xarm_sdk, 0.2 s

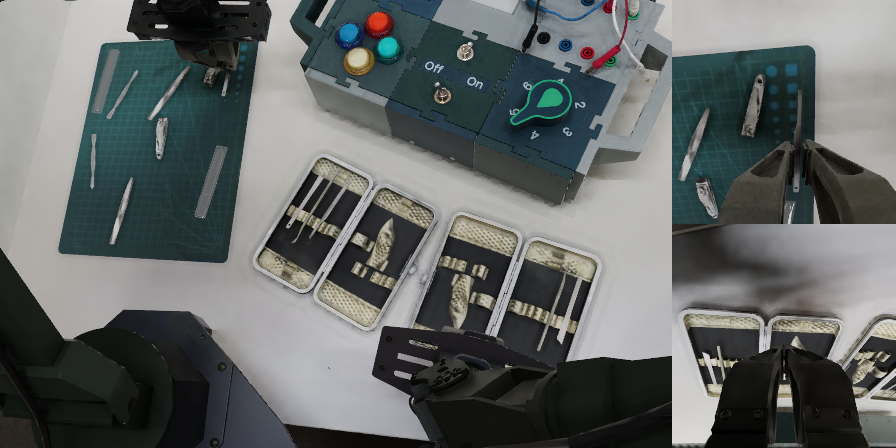R 67 -2 52, 29 0 -96, 22 97 7, 0. L 396 276 49, 0 0 -100, -10 -100 0, 4. Camera -4 -1 712, 28 19 -94, 5 -98 -18
right.set_servo_cartesian([67.2, -2.1, 52.1, 175.8, 16.4, 166.1])
right.set_gripper_position(0)
left.set_servo_cartesian([396.0, 275.7, 49.3, 179.7, 0.2, -5.6])
left.set_gripper_position(45)

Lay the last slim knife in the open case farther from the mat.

right.set_servo_cartesian([67.4, -2.0, 52.1, 175.8, 16.4, 166.1])
left.set_servo_cartesian([398.5, 275.7, 55.2, 179.8, -0.6, -5.6])
left.set_gripper_position(9)
